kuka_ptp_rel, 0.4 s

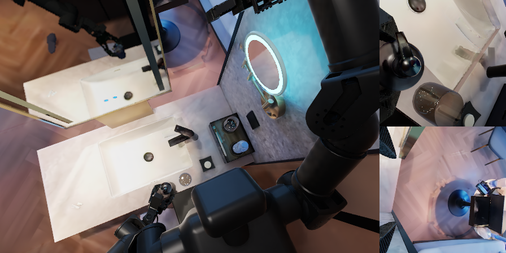R joints -152 -12 152 -39 -154 79 3, 595 -215 716, 53 11 -84, 17 -99 -3, 95. L joints 41 73 -35 -119 28 -1 14, 143 209 56, 46 -46 -76, -71 -71 0, 66. Camera 179 51 1207, 22 -8 -97, -36 -93 0

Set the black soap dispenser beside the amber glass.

L: PTP_REL {A1 -2.38, A2 -4.03, A3 -0.98, A4 3.93, A5 -2.01, A6 0.51, A7 -2.29}
L: GRIP(94.2)
